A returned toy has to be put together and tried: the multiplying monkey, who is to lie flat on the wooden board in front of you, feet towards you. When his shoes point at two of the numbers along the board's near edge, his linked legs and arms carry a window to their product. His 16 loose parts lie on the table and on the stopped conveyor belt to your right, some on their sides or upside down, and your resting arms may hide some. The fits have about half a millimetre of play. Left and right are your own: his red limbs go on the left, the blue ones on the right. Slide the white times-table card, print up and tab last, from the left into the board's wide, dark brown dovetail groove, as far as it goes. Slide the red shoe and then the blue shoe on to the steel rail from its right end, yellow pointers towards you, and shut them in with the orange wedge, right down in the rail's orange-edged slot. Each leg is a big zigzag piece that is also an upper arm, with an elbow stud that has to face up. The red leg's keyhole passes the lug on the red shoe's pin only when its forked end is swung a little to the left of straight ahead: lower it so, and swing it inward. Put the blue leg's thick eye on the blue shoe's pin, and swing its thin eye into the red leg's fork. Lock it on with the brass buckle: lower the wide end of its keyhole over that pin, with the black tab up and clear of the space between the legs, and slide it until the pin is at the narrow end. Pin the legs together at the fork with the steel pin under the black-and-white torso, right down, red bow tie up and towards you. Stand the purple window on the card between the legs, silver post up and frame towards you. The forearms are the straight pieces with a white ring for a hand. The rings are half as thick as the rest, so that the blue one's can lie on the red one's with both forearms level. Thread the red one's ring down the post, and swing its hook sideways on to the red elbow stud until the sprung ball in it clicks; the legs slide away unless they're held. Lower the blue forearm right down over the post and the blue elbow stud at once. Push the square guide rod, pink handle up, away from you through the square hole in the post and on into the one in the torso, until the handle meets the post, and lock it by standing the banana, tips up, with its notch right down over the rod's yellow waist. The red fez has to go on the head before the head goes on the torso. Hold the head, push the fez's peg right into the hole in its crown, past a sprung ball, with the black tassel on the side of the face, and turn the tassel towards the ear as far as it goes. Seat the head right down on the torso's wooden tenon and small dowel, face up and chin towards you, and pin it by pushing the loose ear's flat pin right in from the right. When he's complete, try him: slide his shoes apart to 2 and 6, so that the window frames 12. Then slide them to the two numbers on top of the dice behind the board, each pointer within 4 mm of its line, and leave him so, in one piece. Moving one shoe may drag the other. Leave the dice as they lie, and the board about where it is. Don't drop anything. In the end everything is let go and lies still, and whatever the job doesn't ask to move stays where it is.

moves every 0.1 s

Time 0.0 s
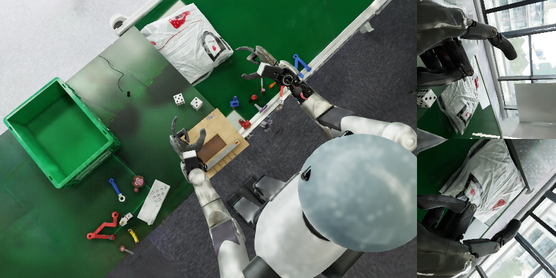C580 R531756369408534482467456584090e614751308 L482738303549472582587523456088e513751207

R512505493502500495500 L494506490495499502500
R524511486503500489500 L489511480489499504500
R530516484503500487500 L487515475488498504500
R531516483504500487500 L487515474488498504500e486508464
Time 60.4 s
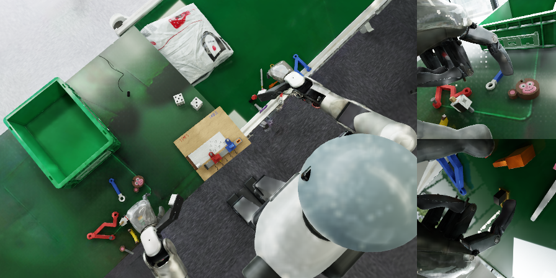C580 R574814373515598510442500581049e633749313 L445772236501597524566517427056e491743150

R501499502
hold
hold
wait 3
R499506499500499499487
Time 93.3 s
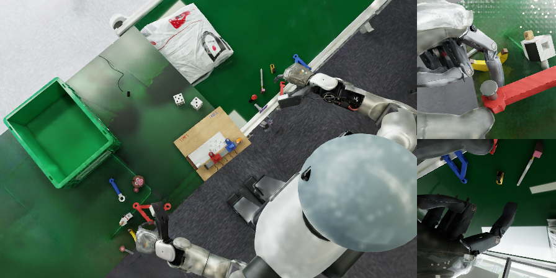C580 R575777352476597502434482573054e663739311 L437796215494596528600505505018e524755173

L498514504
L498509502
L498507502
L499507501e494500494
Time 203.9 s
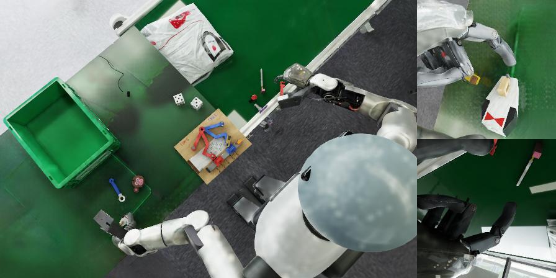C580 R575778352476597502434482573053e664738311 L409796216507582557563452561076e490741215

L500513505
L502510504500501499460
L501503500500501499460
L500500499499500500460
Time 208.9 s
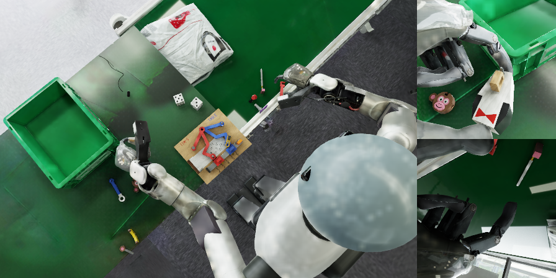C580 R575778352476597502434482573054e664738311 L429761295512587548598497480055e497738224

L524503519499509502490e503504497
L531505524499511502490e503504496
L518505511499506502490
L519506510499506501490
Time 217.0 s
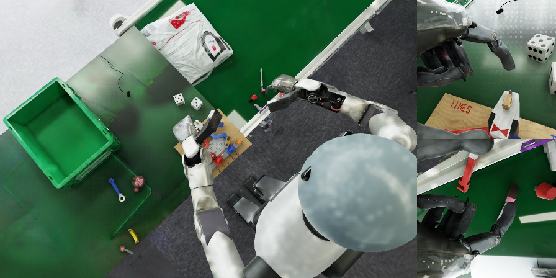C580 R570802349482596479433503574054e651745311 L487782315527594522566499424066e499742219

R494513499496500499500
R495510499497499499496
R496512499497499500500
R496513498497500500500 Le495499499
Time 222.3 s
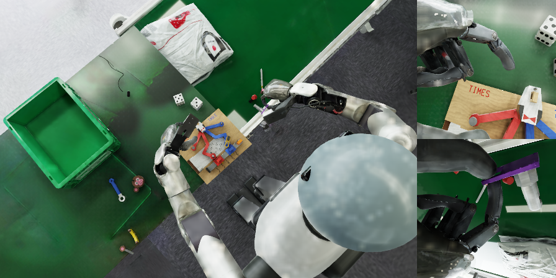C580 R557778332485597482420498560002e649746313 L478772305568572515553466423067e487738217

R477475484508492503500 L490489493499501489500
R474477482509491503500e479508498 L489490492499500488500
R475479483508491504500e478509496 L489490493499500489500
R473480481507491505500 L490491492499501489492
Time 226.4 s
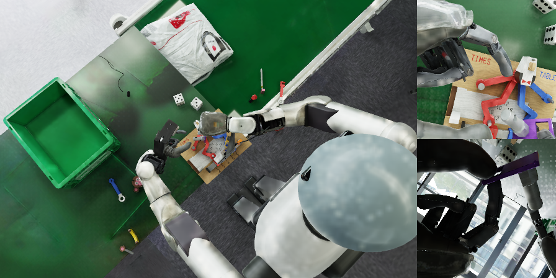C580 R494768303462589525407463492002e594740317 L475764297592537509530443424050e476732215

L513506501500499499485
L515507500500500499495
L513506500500500499494
L511504501500500499493
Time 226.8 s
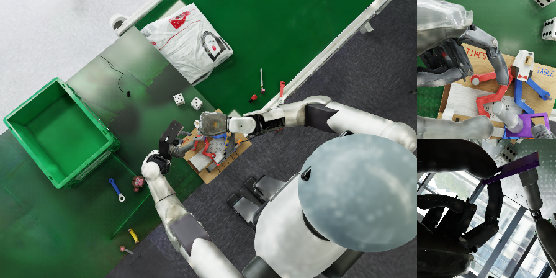C580 R494768303462589525407463492002e594740317 L480766297593536510530443424034e478735214

L511504501
L507502501
L506502500e498501497
L506503500e498501496
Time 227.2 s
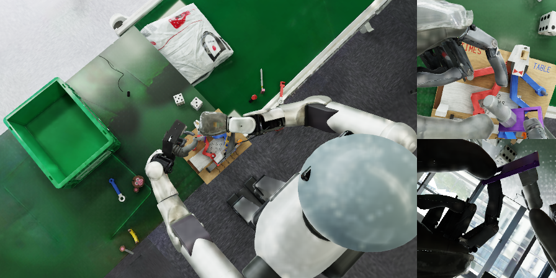C580 R494768303462589525407463492002e594740317 L482767298593535510530443424032e479736214

L505504499
L506502500
L507502500
L505502500500500500470
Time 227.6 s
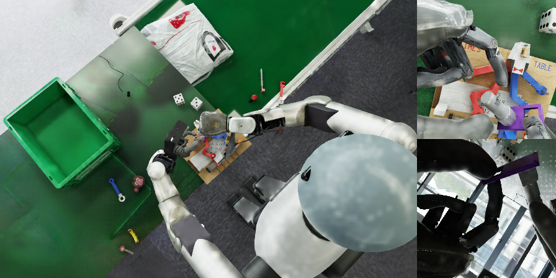C580 R494768303462589525407463492002e594740317 L484768298593536510530443424022e479736213

L503501500500500500470
L502501500499501500491
L502501500499501500491
L502501500500500500491
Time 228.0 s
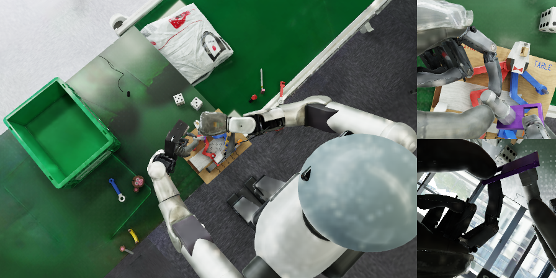C580 R494768303462589525407463492002e594740317 L484768298593536510530443424013e479736213

hold
hold
hold
hold
R500499499500500500521
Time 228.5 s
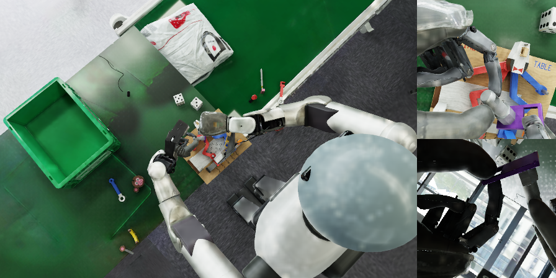C580 R494768303462589525407463492004e594740317 L484768298593536510530443424013e479737213

R500499499500500500521
R499500500500500500512
L498499500
L498499500
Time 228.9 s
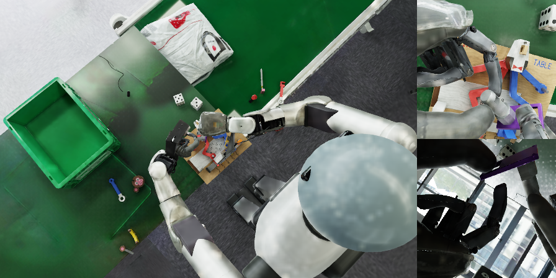C580 R493767302462589525407463492016e594740317 L485768298593536509530442424013e480737213

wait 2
R505491497
R509480495
R513469493
R517463492
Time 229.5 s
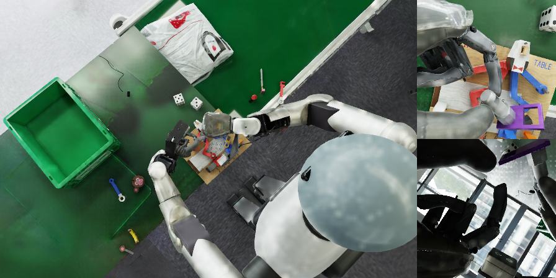C580 R498758299463590525407464492016e595740318 L485768298593536509530443424013e480737213

R510476496
R503493501
R501501502
hold
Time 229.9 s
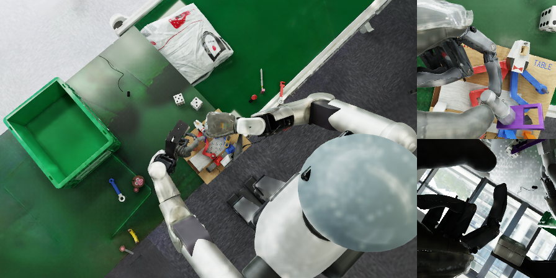C580 R499754298462589525407463491016e596740319 L485768298593536510530443424013e479737212

hold
L494505492501503508491
L487510484502506515491
L485515480502507518491
L485516479502507518491
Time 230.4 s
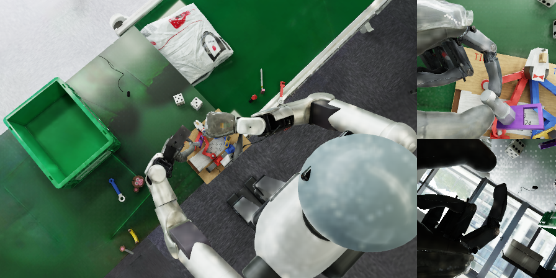C580 R499754299462589525407463492016e596740319 L480772292584554504535453419013e476737207

L485515479503507517491
L485515479503507517491
L486515479502507518491
L486515479502507518491
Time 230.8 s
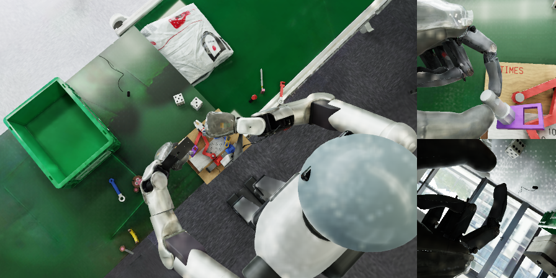C580 R499754299462589525407463492016e596740319 L473777284567574500537467413013e471736199

L485515479502507517491
L485516478502507517491
L486515478502507518491
L486515478502507518491
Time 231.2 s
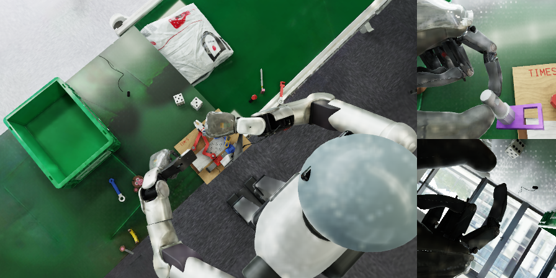C580 R499754299462589525407463492016e596740319 L467782277545589498535480408013e468735191

L486515479502507517491
L486516478502506517491
L486515478502507517491
L487516478502507517491
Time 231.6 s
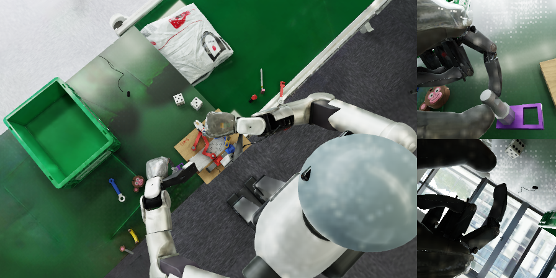C580 R499754299462589525407463492016e596740319 L460787269520598499529493405013e465734183

L493510486501504510491
L495510487500503508491
L492509488502504510491
L493511486501504510491
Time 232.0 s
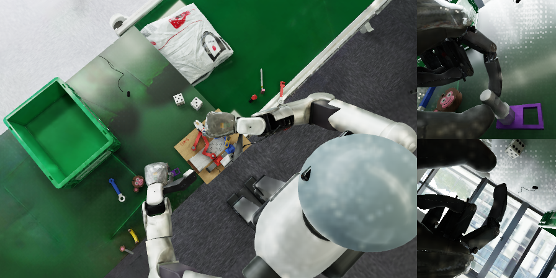C580 R499754299462589525407463492016e596740319 L456791264505600501524500403013e465733178

L496508490500503506491
L499509495500502503491
L500510497
L501510497
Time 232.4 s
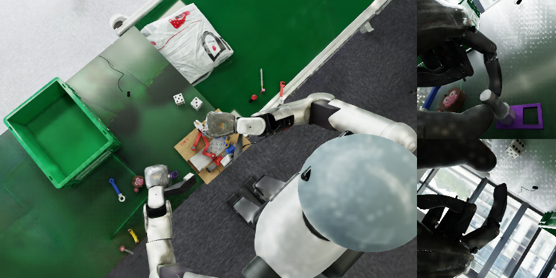C580 R499754299462589525407463492016e596740319 L455793262500600502522502403013e465734177

L501509498
L501508498499500501491
L502508498
L501508498
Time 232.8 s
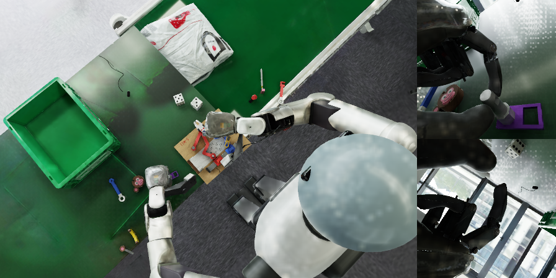C580 R499754299462589525407463492016e596740319 L455796262500600502522502403013e465734177

L501507498500501501491
L501505498
L502504499
L502503499
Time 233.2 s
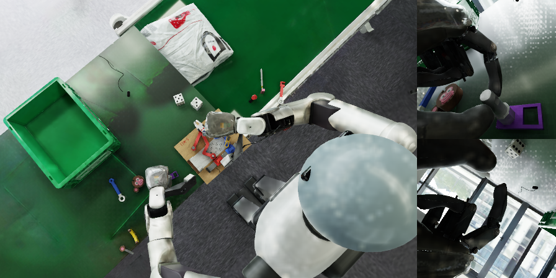C580 R499754299462589525407463492016e596740319 L455797262499600502522502402013e466734177

L502502499
L501502499
L501502499
L501502499
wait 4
L500502500
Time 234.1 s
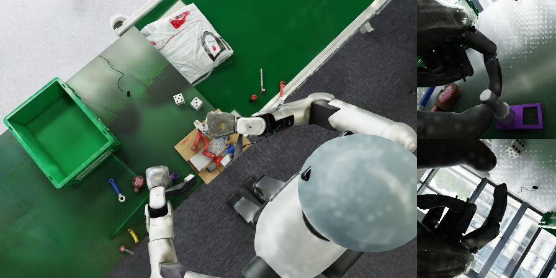C580 R499754299462589525407463492016e596740319 L455797262499600502521502402013e466735177

L500505500500500499491
L501505500
L501502500499499500521
L500501499499500500521
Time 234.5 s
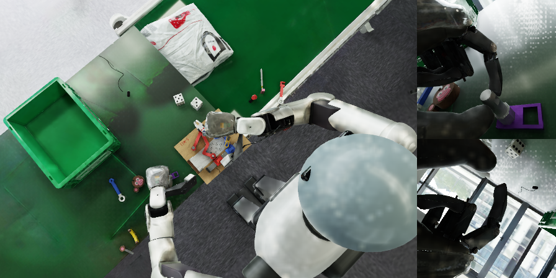C580 R499754299462589525407463492016e596740319 L455798262499600501522502402019e466735178

L500501499500500500513
hold
hold
hold
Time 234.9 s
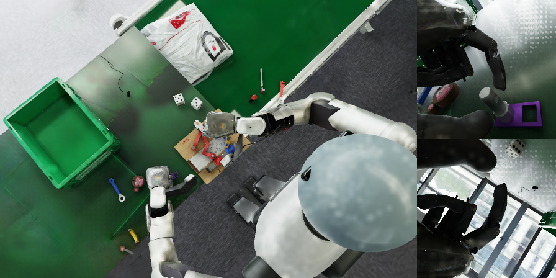C580 R499754299462589525407463492016e596740319 L455799262499600502522502402025e466735178

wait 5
L500485500
L500471500
L499472501500495500500
L498479501500490500500
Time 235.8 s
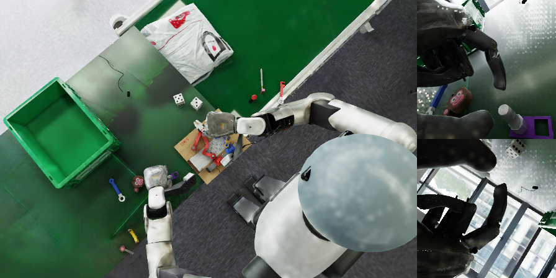C580 R499754299462589525407463492016e596740319 L455790262499600501527501404025e465733175

L501492501500486499500
L501501500500483499500
L504504500500482499508
L505504500500482499508
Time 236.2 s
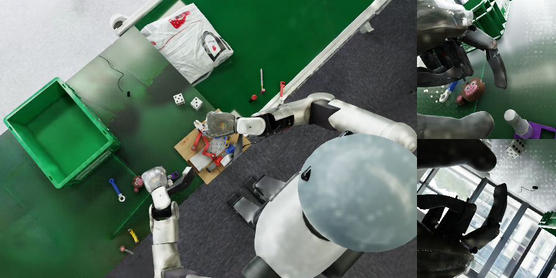C580 R499754299462589525407463492016e596740319 L454789261498600500551501414029e469737174

L505505501500483498509
L504505501500483498507
L504504502500483499512e528521506
L504504502501483499510e534524508
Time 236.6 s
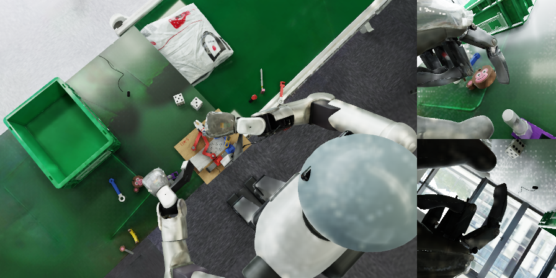C580 R499754299462589525407463492016e596740319 L454790261498600500572501430039e478744176

L506505502501482498515
L505505501500482498512
L508504502501489497507
L508503502501497497500
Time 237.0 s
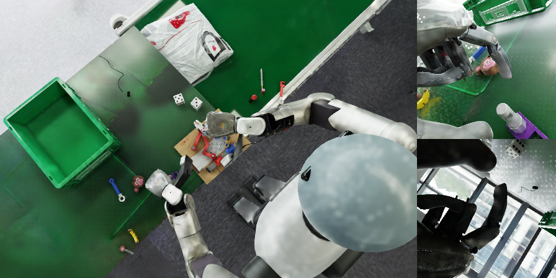C580 R499754299462589525407463492016e596740319 L455792262500600500584500445050e492751181

hold
hold
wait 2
L500505502500500500487
L500510502500500501487
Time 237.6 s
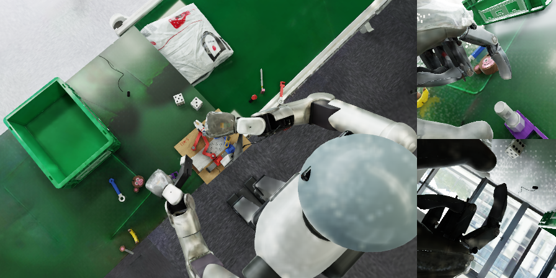C580 R499754299462589525407463492017e596740319 L455793262500600500584500445046e493752181

L500515501500501501482
L501517501500501500487e515505508
L500516500499500500494e518506510
L504517501
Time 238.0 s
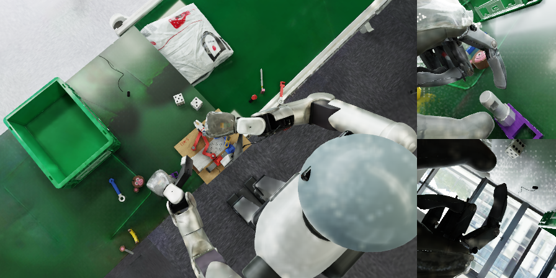C580 R499754299462589525407463492017e596740319 L455799262499600500583501445028e497753183

L502510500500500499475
L501503500500500500476
L500500500500500500491
L501501500500500500491
L501500500500501500491
L501492500
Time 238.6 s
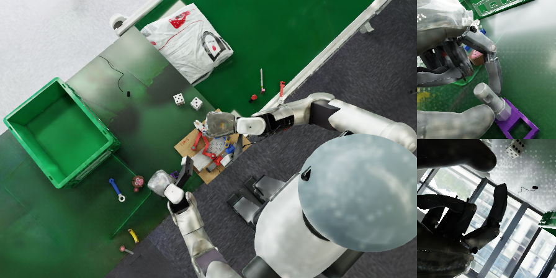C580 R499754299462589525407463492017e596740319 L455800262499600499583500445013e498753184

L500483500
L499478500e514503505
L499478500e517504508
L503488502
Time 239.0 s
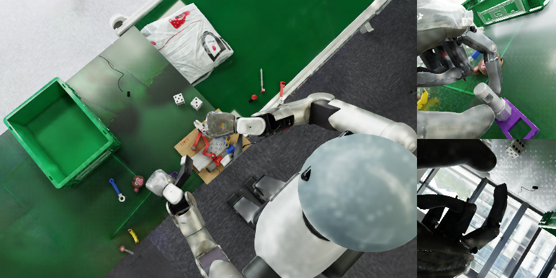C580 R499754299462589525407463492017e596740319 L455793262499600499583500444013e501754185

L501496501
hold
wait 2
R512504509498504500500 L506493505500505500491
R524508517496507500500 L513487510500510500491
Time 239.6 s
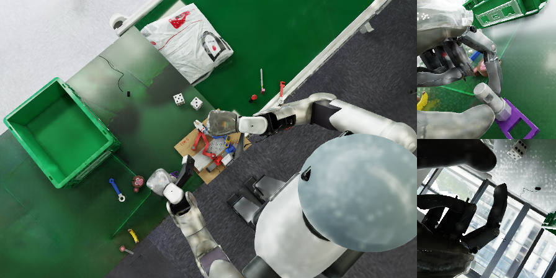C580 R502754301462589525407462495017e599741319 L457791263499600499580500441013e501754185

R530512521495508499500 L514483514501512501491
R521509514497506499500 L509487510501508501491e501500505
R520509514497506499500 L509492509501508500491e501500505
R525509517495507499500 L514495512501510499491
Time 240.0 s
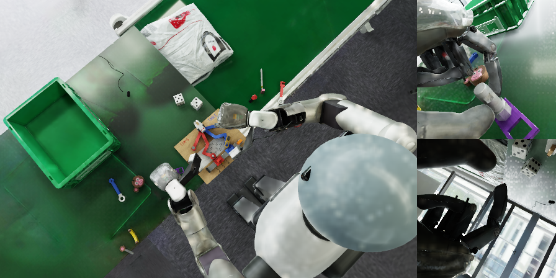C580 R511757308465591523407463507017e609744320 L463787267499600500571500430013e501754186

R530511521494508499500 L515496513500512501491
R521509514496506499500 L509496509500508501491
R521509514497506499500 L509498508500508501491
R525508517495507500500 L512499511500511501491
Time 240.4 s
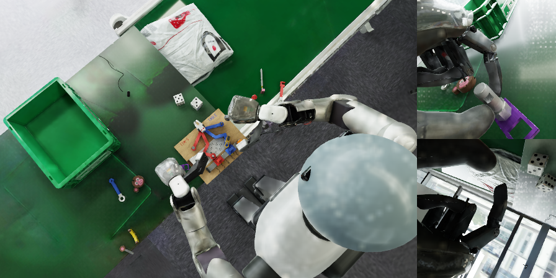C580 R521760314468593520408464518017e619746320 L468786271499600500560501420013e498753187

R530511521495508499500 L514499513500512501491
R521509513497506499500e521506492 L508499508500508501491
R521509513496506499508e521506490 L508499508500508500491
R525510514494507500508 L512500511500511500491
